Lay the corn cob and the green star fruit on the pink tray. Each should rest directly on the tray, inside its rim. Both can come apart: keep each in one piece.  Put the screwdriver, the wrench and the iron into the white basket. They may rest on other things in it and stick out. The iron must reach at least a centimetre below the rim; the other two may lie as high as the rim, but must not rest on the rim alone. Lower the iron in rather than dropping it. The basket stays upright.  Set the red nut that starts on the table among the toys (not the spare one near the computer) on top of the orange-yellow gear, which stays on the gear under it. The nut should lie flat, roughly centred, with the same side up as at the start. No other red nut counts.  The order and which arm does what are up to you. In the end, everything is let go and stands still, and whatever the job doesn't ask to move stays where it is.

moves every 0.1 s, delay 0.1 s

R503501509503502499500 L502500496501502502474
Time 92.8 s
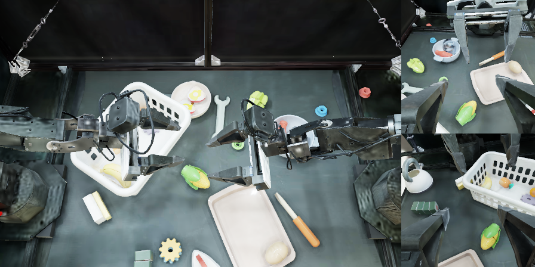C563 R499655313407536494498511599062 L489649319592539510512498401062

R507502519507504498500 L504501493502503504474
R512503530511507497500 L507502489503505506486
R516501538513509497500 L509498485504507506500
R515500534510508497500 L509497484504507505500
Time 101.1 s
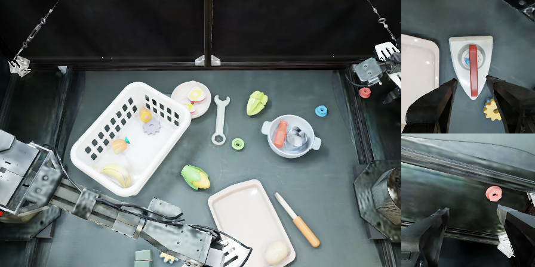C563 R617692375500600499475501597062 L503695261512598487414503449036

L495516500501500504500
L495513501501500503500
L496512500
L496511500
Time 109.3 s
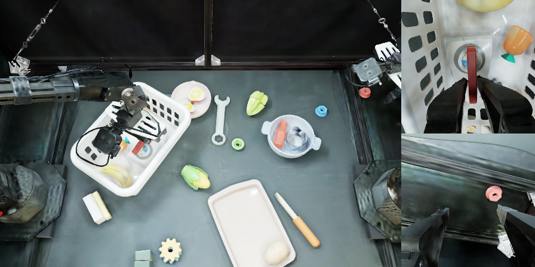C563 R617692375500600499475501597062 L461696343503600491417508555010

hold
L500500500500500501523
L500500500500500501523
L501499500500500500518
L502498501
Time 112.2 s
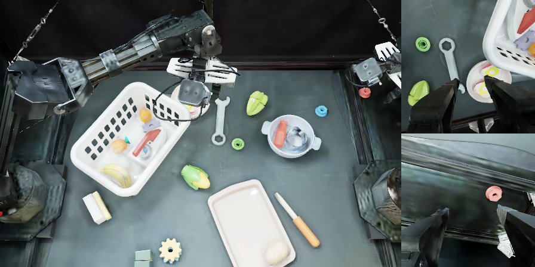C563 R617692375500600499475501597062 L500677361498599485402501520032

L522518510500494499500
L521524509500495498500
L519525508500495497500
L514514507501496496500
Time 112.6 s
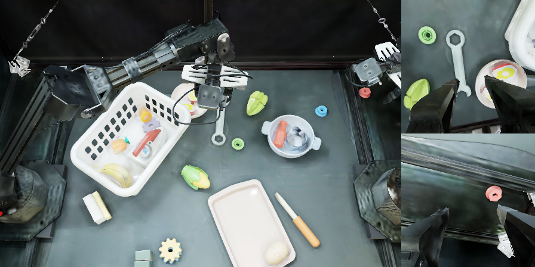C563 R617692375500600499475501597062 L507688363497599484401500514032

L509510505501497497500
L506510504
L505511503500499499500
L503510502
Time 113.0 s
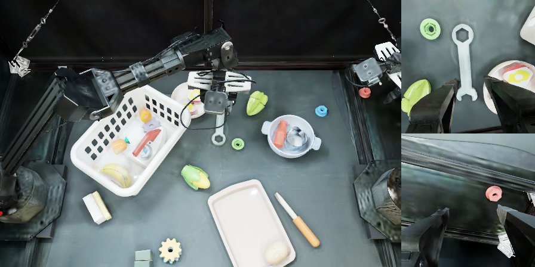C563 R617692375500600499475501597062 L509695364499599484401501512032

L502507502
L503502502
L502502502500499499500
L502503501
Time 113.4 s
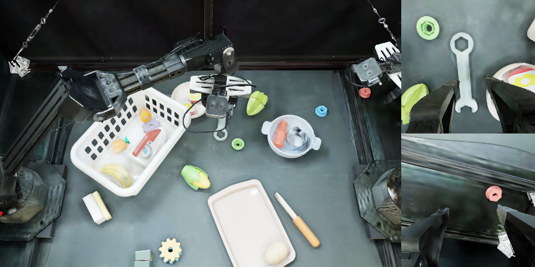C563 R617692375500600499475501597062 L510699365498599484401500511032

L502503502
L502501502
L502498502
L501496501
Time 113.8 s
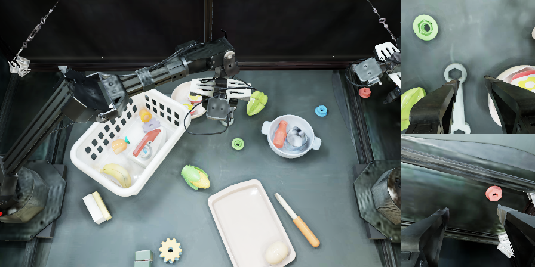C563 R617692375500600499475501597062 L510701365498599484401500511032

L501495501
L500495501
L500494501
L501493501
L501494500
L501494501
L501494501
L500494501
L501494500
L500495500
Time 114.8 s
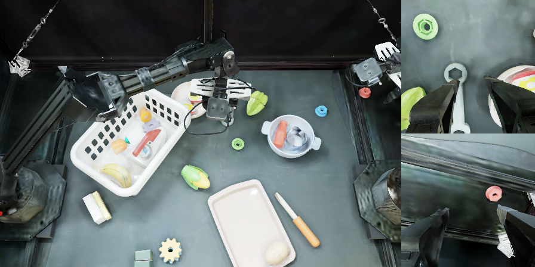C563 R617692375500600499475501597062 L510701365499599483401500511032

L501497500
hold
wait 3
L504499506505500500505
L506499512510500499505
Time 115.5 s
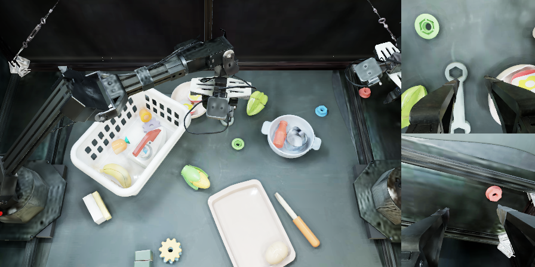C563 R617692375500600499475501597062 L510700366499599485401500511034

L511500519517501498500
L514501523521501497500
L511500513515501499500
L509500511514501499500
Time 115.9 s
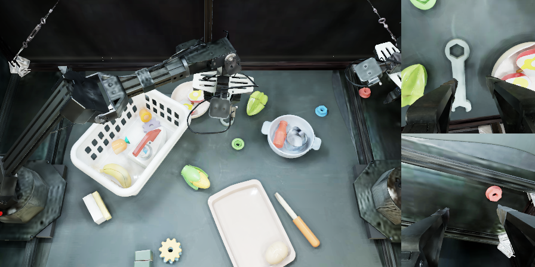C563 R617692375500600499475501597062 L513700374502600505401501511036

L509500513514501499500
L509501514514502499500
L507502507509502500500
L505503505508501500500
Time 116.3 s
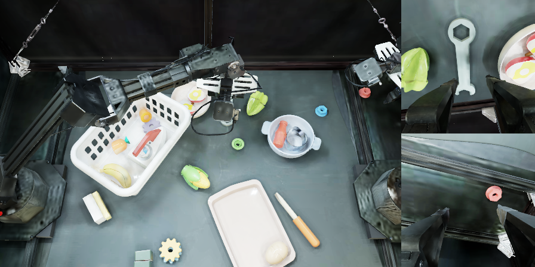C563 R617692375500600499475501597062 L515699379503598519401501512036

L505504505508501500500
L505504505508501500500
L505503505507501500500
L505503504507501500500
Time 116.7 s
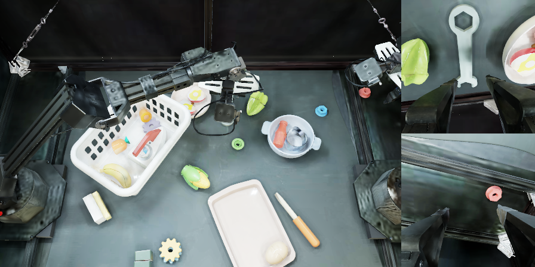C563 R617692375500600499475501597062 L517699382504596528401501513036

L505504505507501500500
L504505503506501501500
L502505500504501501500
L501506497
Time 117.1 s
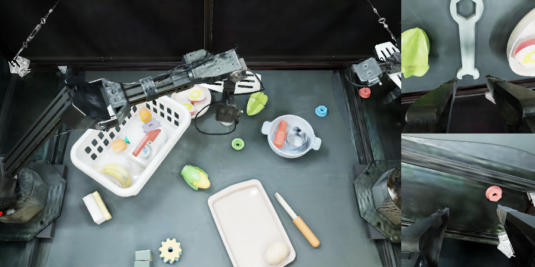C563 R617692375500600499475501597062 L518698384505594534401501513036

L501507497
L501504496
L501504496
L501504497
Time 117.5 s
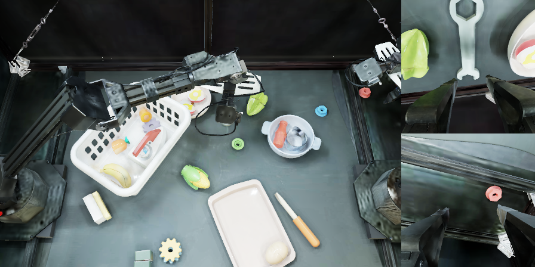C563 R617692375500600499475501597062 L518699384505594535401500514036

L500503499
hold
L500502500
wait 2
L499510501
L498518502
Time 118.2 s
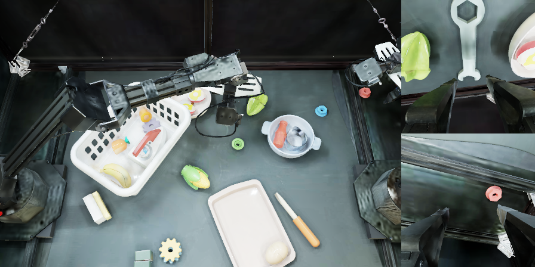C563 R617692375500600499475501597062 L518700384505594535401500514036

L498522504
L498521506
L498520506
L497516505
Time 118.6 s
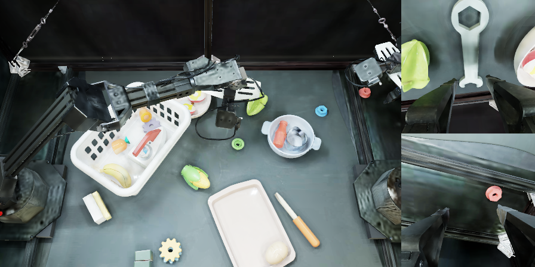C563 R617692375500600499475501597062 L519705384506593535401501515036

L497514506
L497514507
L497514508
L499512508
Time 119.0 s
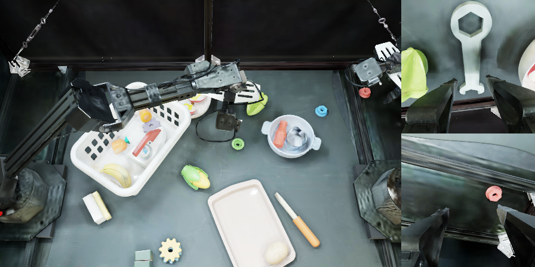C563 R617692375500600499475501597062 L519708384505594535401500515036

L500511509
L500509508
L500505507
L499503507
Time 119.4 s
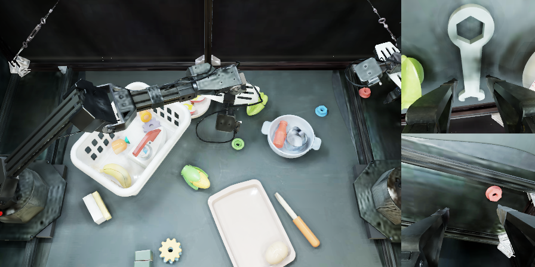C563 R617692375500600499475501597062 L519711385505594535401500515036

L499502506
L499502506
L499502506
L499502506
L499501505
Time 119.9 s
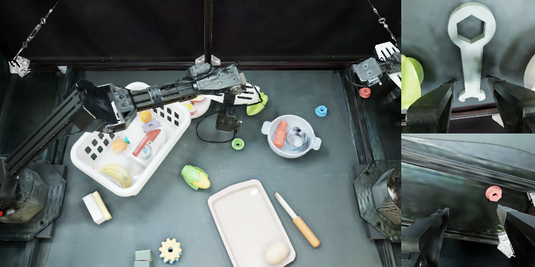C563 R617692375500600499475501597062 L519712386505594535401500515036

L500500503
hold
hold
hold
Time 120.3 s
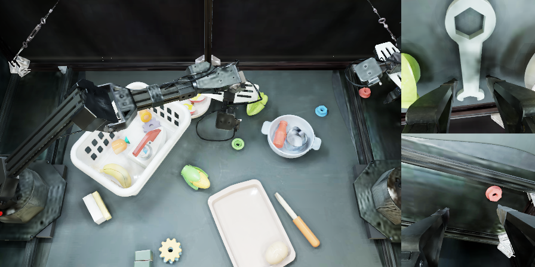C563 R617692375500600499475501597062 L519712386505594535401500514036

hold
L500500499499500500472
L500500499499500500472
L500500500500500500484
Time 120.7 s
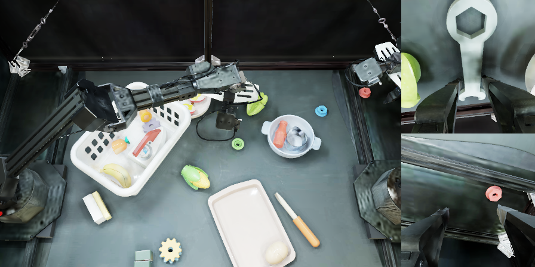C563 R617692375500600499475501597062 L519712386505594535401500514025

L500500500500500500485
L500500500500500500485
L500500500500500500485
L500489500
L499479500
L496458498500501500490
L493439496
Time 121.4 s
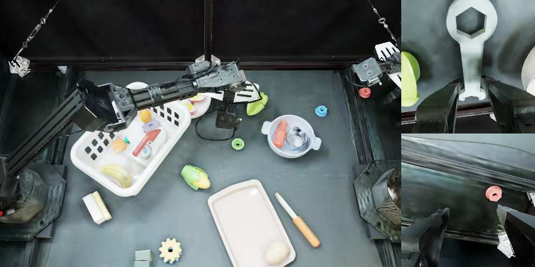C563 R617692375500600499475501597062 L517709386503594534401498515025

L488428492499502498490
L482431488498504499490
L475444485497504500490
L471455484497504501490
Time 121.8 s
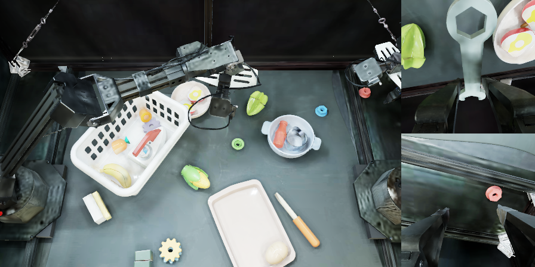C563 R617692375500600499475501597062 L513687382504595532402498519025

L469465484497504501490
L469470483497505501490
L468475482497505502490
L468478482497505501490
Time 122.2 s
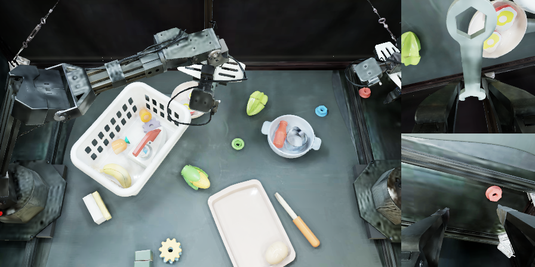C563 R617692375500600499475501597062 L503677377505596528403497524025

L466482481496505501490
L466485480496505501490
L464487481496505502490
L463489480496505502490
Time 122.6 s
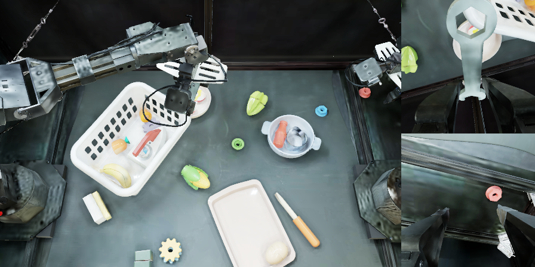C563 R617692375500600499475501597062 L492671370505597523405498531025

L462491479496505502490
L461492478496506502490
L473497486497504501490
L473499485497504501490
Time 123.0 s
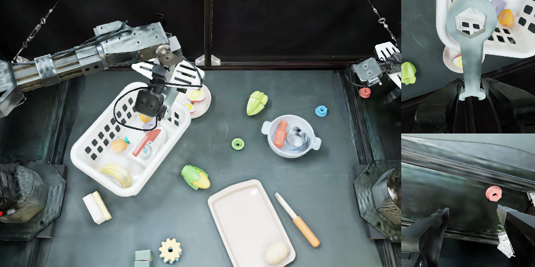C563 R617692375500600499475501597062 L481666363506598520407498538025

L468501482496505502490
L475500486497504502490
L473503485497504502490
L467506482496505503490
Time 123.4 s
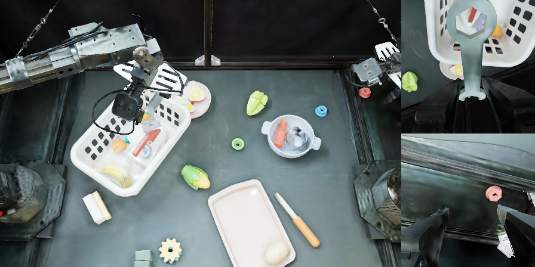C563 R617692375500600499475501597062 L473665359506598516410498543025

L463509479495505502490
L462513479495505502490
L465519480496505503490
L468524481496505503490
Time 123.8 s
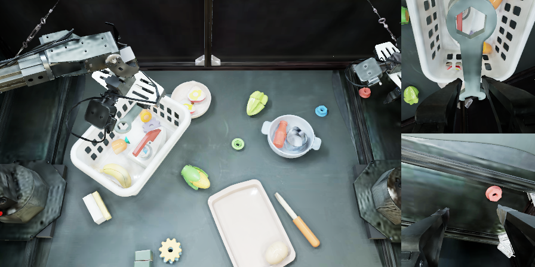C563 R617692375500600499475501597062 L461667352506599512413500549025

L471530483496504503490
L473534484496504502490
L478539488496503502490
L481542489497502502490
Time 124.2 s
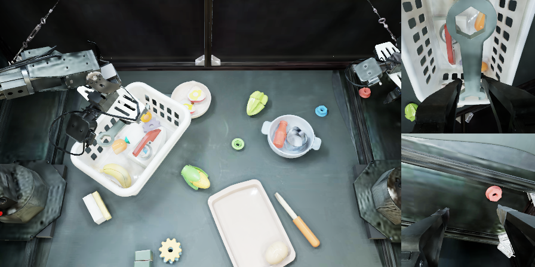C563 R617692375500600499475501597062 L453675347507599509416501554025

L485542492497501503490
L488538493498501503490
L491534494498501503490
L492525496498501503490
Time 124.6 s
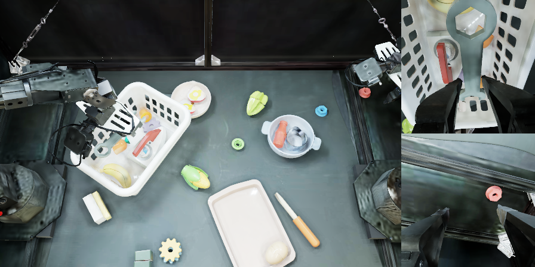C563 R617692375500600499475501597062 L450685345508599508416502555025

L493523496498500503490
L492523497498500504490
L493523497498500504490
L493521497498499504490
